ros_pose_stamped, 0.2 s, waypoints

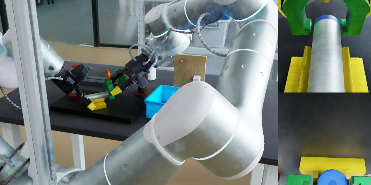R 541 54 82, -58 64 -51, -74 -67 -1, 71. L 481 118 39, 42 -45 -79, -74 -68 0, 72. Camera -563 -394 560, 88 27 -39, 29 -96 -1
right_pose: {position: {x: 0.5414, y: 0.0536, z: 0.0823}, orientation: {x: -0.796, y: 0.348, z: 0.451, w: 0.204}}
right_gripper: {position: 0.0712}
left_pose: {position: {x: 0.4808, y: 0.1176, z: 0.0392}, orientation: {x: 0.866, y: -0.380, z: 0.299, w: 0.131}}
left_gripper: {position: 0.0718}

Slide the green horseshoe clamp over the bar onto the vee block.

right_pose: {position: {x: 0.5385, y: 0.0547, z: 0.0719}, orientation: {x: -0.795, y: 0.349, z: 0.452, w: 0.203}}
right_gripper: {position: 0.0302}
left_gripper: {position: 0.0310}
